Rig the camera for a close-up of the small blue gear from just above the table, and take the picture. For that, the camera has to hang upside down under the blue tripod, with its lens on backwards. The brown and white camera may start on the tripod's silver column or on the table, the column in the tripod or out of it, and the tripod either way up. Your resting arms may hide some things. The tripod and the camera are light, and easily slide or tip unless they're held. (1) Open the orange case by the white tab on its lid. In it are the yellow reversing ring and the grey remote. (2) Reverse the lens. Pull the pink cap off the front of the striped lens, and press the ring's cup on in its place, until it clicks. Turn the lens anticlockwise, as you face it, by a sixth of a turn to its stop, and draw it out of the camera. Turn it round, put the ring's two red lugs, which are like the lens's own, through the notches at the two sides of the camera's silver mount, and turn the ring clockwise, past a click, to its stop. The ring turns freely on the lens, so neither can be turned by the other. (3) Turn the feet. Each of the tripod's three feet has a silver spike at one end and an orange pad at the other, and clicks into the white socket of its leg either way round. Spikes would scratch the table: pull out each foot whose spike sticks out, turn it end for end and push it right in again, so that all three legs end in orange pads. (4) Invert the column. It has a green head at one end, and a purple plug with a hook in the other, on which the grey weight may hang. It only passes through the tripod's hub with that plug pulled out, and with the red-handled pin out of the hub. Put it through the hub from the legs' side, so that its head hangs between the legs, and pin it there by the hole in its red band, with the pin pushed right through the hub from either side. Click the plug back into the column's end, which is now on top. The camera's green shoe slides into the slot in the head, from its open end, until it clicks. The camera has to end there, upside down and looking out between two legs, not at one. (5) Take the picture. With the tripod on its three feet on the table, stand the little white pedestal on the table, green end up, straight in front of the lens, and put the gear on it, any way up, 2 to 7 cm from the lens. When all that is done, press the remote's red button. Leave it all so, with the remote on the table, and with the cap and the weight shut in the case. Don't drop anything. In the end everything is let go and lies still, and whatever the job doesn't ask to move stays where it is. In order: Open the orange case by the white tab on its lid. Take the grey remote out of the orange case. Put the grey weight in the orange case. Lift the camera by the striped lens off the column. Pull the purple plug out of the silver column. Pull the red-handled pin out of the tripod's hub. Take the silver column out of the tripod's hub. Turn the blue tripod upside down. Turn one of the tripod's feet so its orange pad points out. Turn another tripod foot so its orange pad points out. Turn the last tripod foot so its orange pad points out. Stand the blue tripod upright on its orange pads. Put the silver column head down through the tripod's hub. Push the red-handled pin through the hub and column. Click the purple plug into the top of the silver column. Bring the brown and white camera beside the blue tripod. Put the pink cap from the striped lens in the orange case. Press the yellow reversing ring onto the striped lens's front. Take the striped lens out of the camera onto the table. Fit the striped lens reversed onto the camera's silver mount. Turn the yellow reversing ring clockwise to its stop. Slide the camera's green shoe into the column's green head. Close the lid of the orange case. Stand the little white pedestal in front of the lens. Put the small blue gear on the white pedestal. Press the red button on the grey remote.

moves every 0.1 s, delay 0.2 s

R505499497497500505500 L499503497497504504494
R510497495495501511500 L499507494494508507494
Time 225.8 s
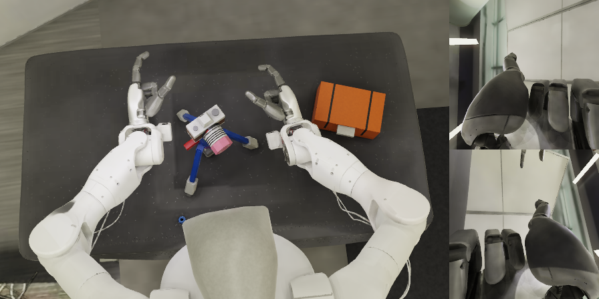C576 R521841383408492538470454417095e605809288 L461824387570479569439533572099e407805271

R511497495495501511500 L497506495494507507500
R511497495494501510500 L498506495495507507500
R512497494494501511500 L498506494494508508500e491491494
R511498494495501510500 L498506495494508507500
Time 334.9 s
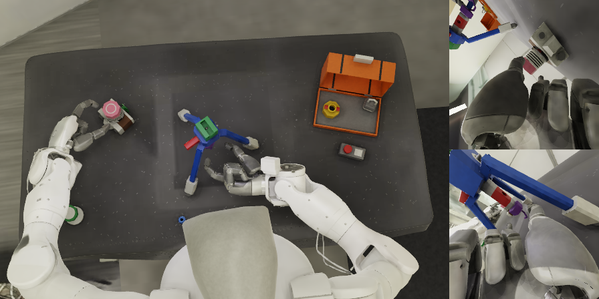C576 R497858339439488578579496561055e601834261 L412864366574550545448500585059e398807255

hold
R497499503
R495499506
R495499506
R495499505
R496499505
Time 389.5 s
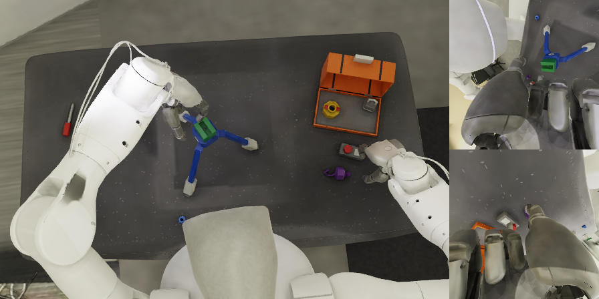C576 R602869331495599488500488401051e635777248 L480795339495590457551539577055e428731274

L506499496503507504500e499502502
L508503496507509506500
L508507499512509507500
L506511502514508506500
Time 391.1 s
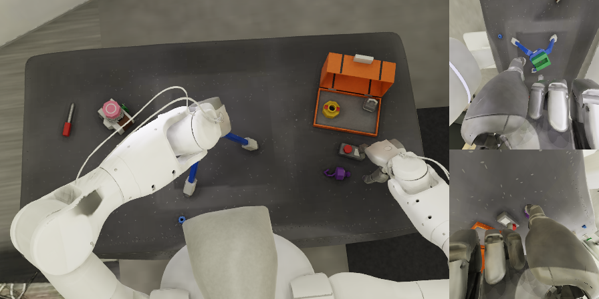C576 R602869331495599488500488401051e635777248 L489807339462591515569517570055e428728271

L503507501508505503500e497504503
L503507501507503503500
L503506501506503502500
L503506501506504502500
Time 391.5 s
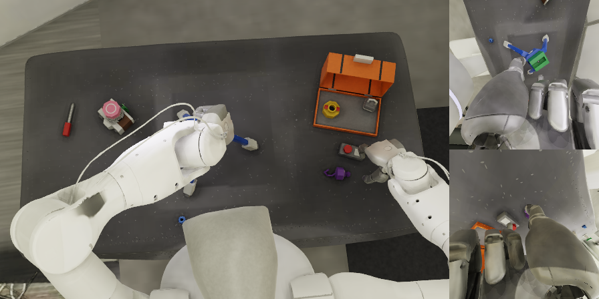C576 R602869331495599488500488401051e635777248 L490810340458586529572512568055e428728272

L503506501506503502500
L502505501505502502500
L502504501504502502500
L502504501504503501500
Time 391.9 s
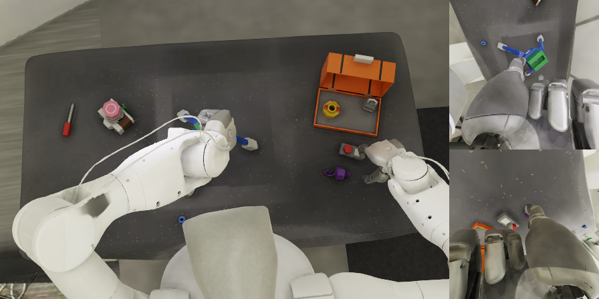C576 R602869331495599488500488401051e635777248 L491812340457582537575509566055e429728272

L502503500503502501500
L501503500503501501500
L501504501503502501500
L502504501503502501500
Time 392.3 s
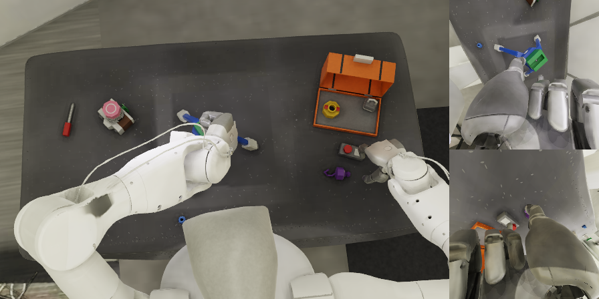C576 R602869331495599488500488401052e635777248 L491813341457579543576507564055e430728273

L502503500504502502500
L502503500504502502500
L501504501503502501500
L501504501503502501500
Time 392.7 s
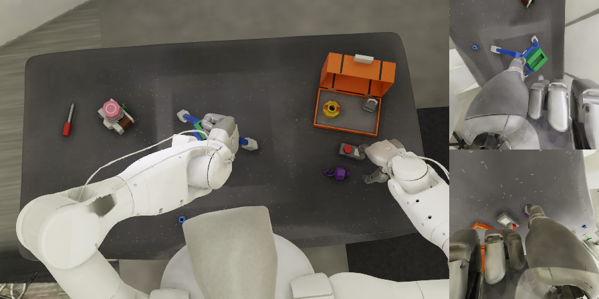C576 R602869331495599488500488401052e635777248 L492815341456576548578506562055e431729273

L502504500504502501500
L502504500504502501500
L501502500
hold
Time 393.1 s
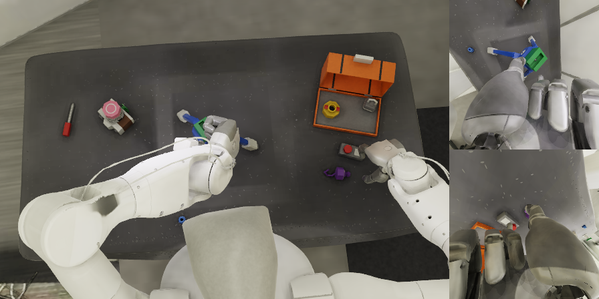C576 R602869331495599488500488401052e635777248 L492816341456572553580504560055e431729274

hold
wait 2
L499503502
L497506504
L496506504
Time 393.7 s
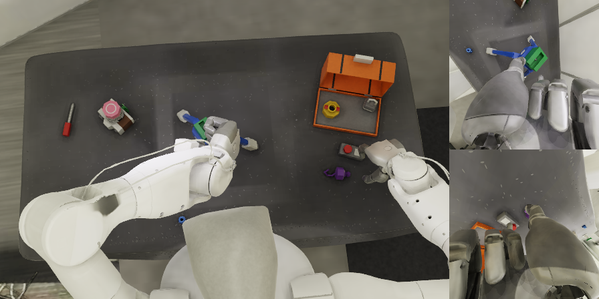C576 R602869331495599488500488401052e635777248 L492817341457572554580503560055e431729275

L497505504
L497505504
L497505503499500500500
L498504503
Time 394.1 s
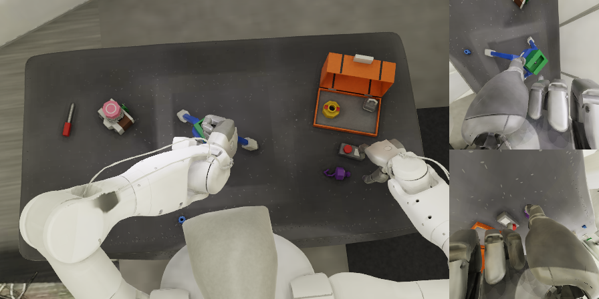C576 R602869331495599488500488401052e635777248 L491819343457572554580504560055e431730276

L498504502
L498504502
L498503502
L499502501
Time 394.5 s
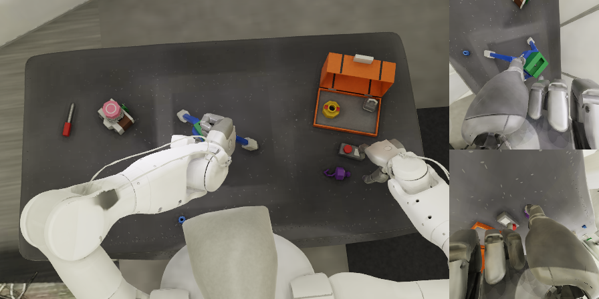C576 R602869331495599488500488401052e635777248 L490821344457573553580504560055e431731276

L499502501
L498503502
L498503502
L499503502
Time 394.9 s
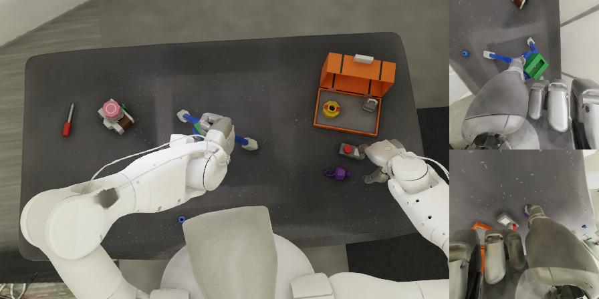C576 R602869331495599488500488401052e635777248 L489821345457573553580504560055e431731277

L499503502
L498503501
L498503501
L499503502
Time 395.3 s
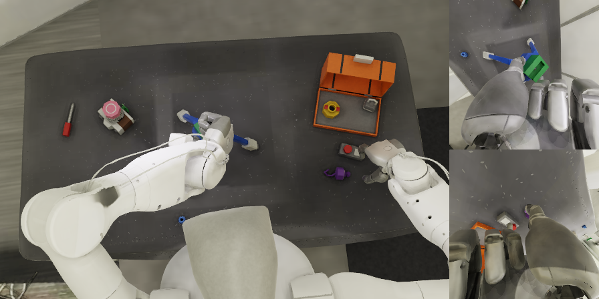C576 R602869331495599488500488401052e635777248 L489823346457573553580504560055e431732277

L499502502
L499501501
L499501501500499500465
L500501500500499500465
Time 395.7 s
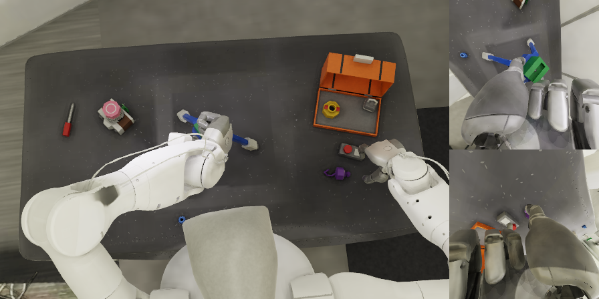C576 R602869331495599488500488401052e635777248 L488823346457573553580504560055e431733278

L500500500500500500487
L500500500499500500489
L500500500499500500489
L500501499500500500489
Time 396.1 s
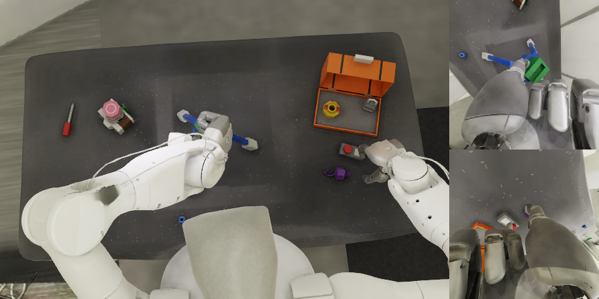C576 R602869331495599488500488401052e635777248 L488823346456573553580504560036e431733278

L500501499
hold
hold
hold
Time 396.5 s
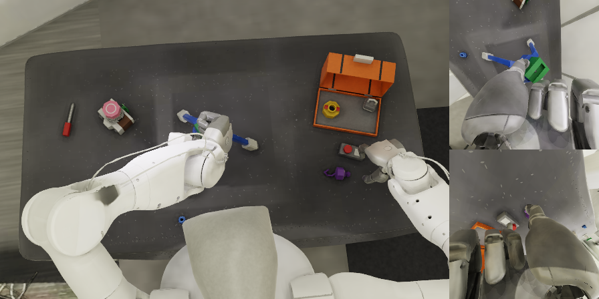C576 R602869331495599488500488401052e635777248 L488824346456573553580504560036e431732277

L499494500
L500488500
L500485501
L500485501
L500485501
L500485500
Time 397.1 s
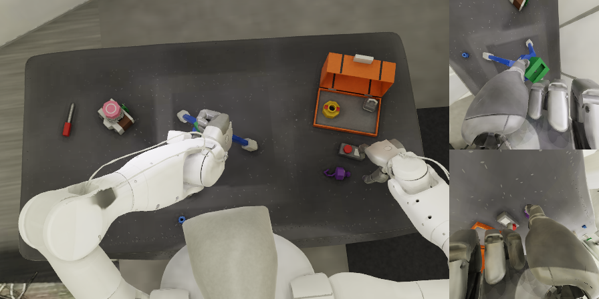C576 R602869331495599488500488401052e635777248 L488818346456573553580504560036e430730275

L500485500
L500486500
L500486501
L500485501
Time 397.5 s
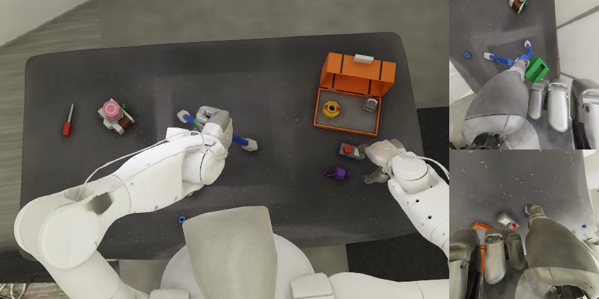C576 R602869331495599488500488401052e635777248 L488813346456573553580504560036e430728272

L500485500
L499485500
L499485500
L500485500e492502497
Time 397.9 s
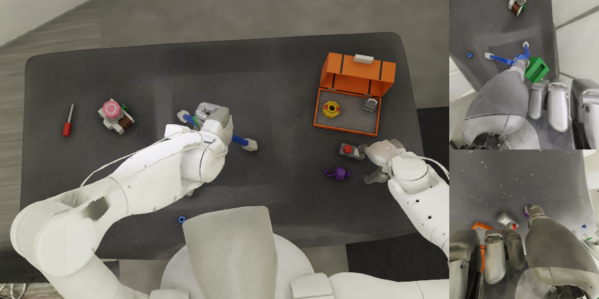C576 R602869331495599488500488401052e635777248 L488807346456573553580504560036e429727270

L500485501e491504499
L500486501
L500486500
L500485500
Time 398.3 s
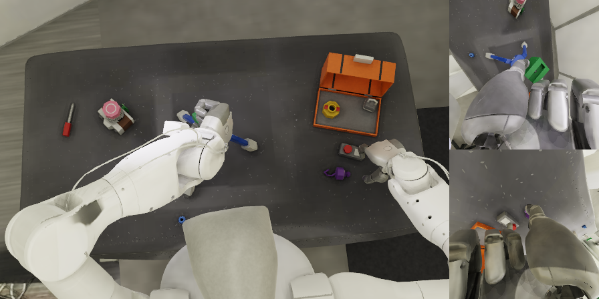C576 R602869331495599488500488401052e635777248 L488801346456573553580504560036e427726268

L500485500
L500485500e492504500
L500491501e492506502
hold
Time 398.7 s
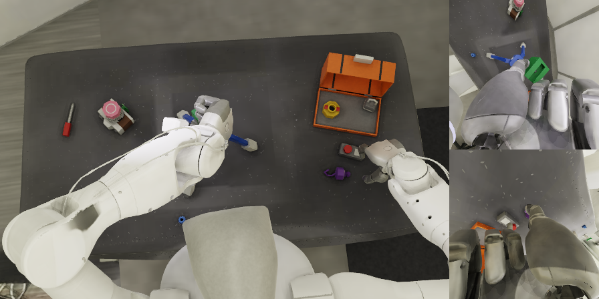C576 R602869331495599488500488401052e635777248 L488794346456573553580504560036e426725266

hold
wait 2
L500494500
L500488500
L500485500
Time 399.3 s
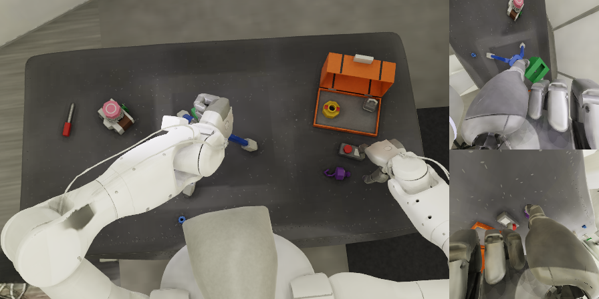C576 R602869331495599488500488401052e635777248 L488793347456573553580504560036e424727266

L500486500e494503499
L500486500e493505501
L499487500
L500486500
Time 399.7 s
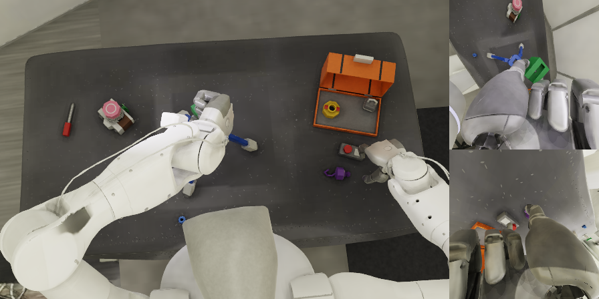C576 R602869331495599488500488401052e635777248 L488787347456573553580504560036e423726265

L500488500
L500494500e496504502
Le496505504
hold
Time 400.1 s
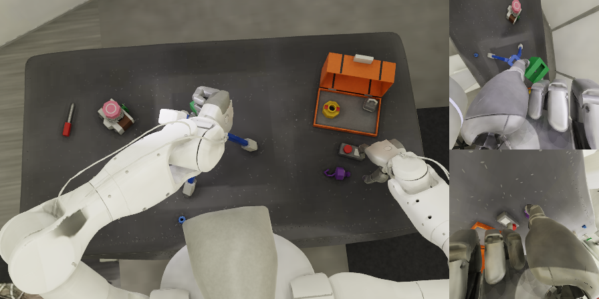C576 R602869331495599488500488401052e635777248 L488783347456572553580504560036e423726265

hold
hold
L504504499499501498490e500501502
L514517498496502494490e501505508
L527532495491504488490e502511516
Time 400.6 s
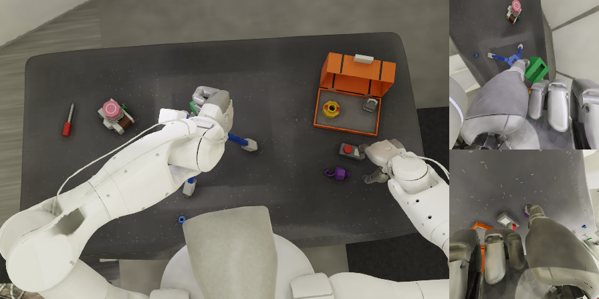C576 R602869331495599488500488401052e635777248 L489783346457573553580504560036e422728267

L538544491487505481490e502518522
L547551486485503475490e503524526
L552554482482500471490e504529529
L554552479480495468490e505534530
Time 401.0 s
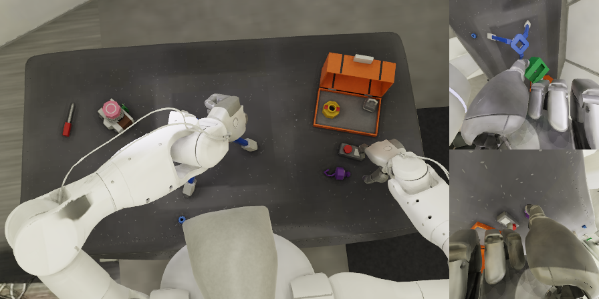C576 R602869331495599488500488401052e635777248 L504800343482590540583491556036e423735274

L552548479478489467490e505539529
L546545481476484468490e505543526
L538543484475479470490e506544523
L529542487475476474490e506544518
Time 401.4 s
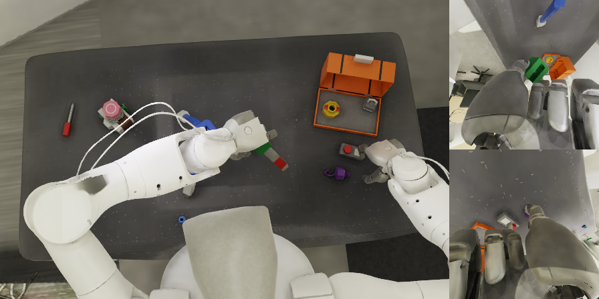C576 R602869331495599488500488401052e635777248 L526821334525596511564475573036e425750285

L520541490475474479490e506542514
L513539491477475484490e506538510
L507535492481479489490e505532507
L503528492485484493490e504524504
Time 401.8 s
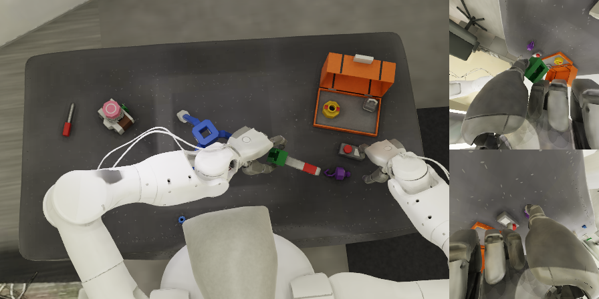C576 R602869331495599488500488401052e635777248 L535838330555583494525491596036e427767292

L501517495491490496490e502514502
L501507498496496499490e501506501
hold
hold
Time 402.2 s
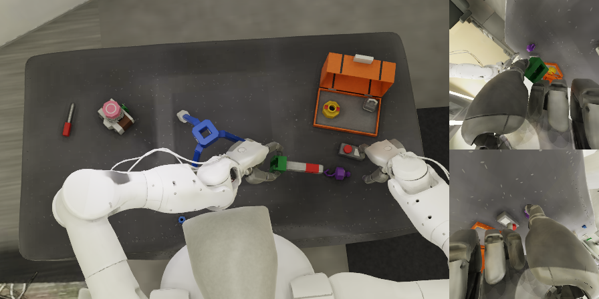C576 R602869331495599488500488401052e635777248 L536846328562578491509504599036e428775293

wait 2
L500506500
L500512500
L500514499
L500513500
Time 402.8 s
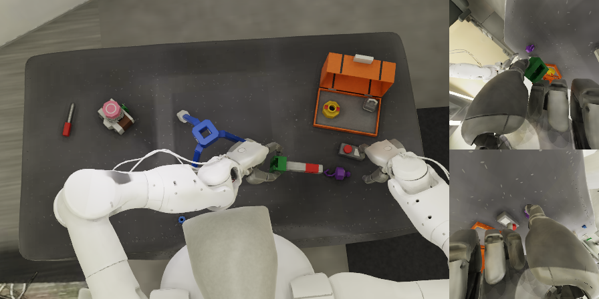C576 R602869331495599488500488401052e635777248 L536848328561578491509504599036e429776294

L500513500e509499504
L501514500e510498504
L501513500
L501510499
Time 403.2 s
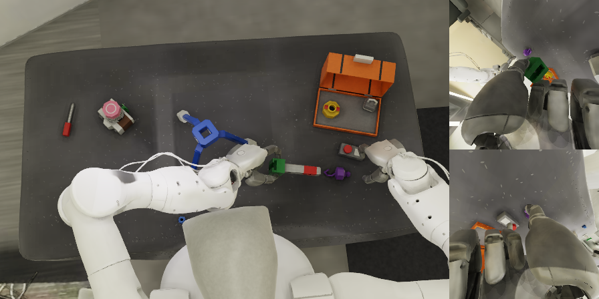C576 R602869331495599488500488401052e635777248 L536854328561578491509504599036e431778294

L501510500
L500512500
L500514499
L501514500e508503503
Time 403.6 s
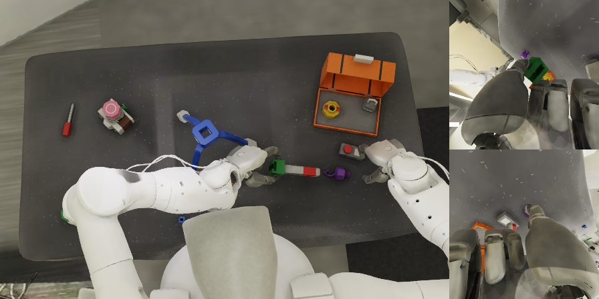C576 R602869331495599488500488401052e635777248 L536859328561578491509505599036e433780295

L501514500e509503503
L501512500
L500512499
L500509499
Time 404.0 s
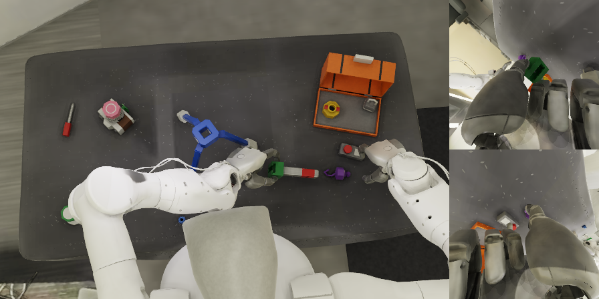C576 R602869331495599488500488401052e635777248 L536865328561578491509505599036e436782296

L501508500
L501508500
L500508499
L500508500
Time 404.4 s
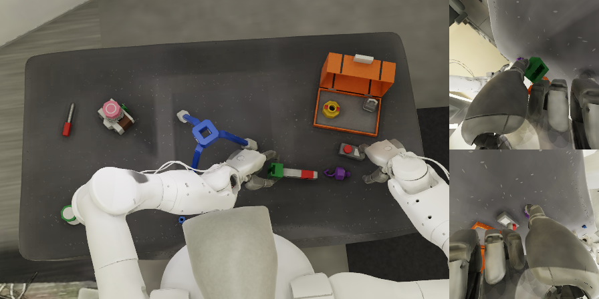C576 R602869331495599488500488401052e635777248 L536869328561578491509505599036e437785296

L501507500
L501506499
L500505500
L500504500
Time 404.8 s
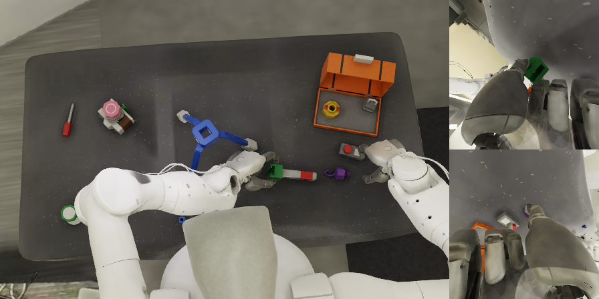C576 R602869331495599488500488401052e635777248 L536872328561578491509505599036e438787296

L501503500
L501503500
L500504500
L500504500
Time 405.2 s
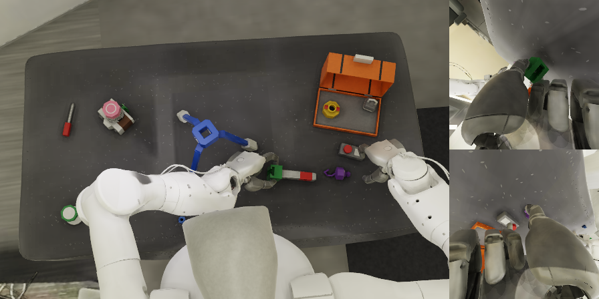C576 R602869331495599488500488401052e635777248 L536874328561578491509505599036e438788296

L500503499
L501503499
L501503500
L500503500
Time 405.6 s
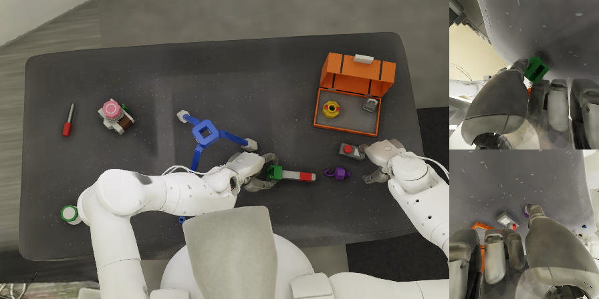C576 R602869331495599488500488401052e635777248 L536876328561578491509505599036e438789296

L500503500
L501503500
L501503500
L500503500
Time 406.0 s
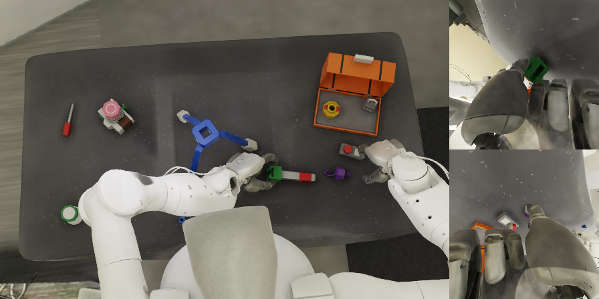C576 R602869331495599488500488401052e635777248 L536877328561578491509505599036e439791296

L500502500
hold
hold
hold
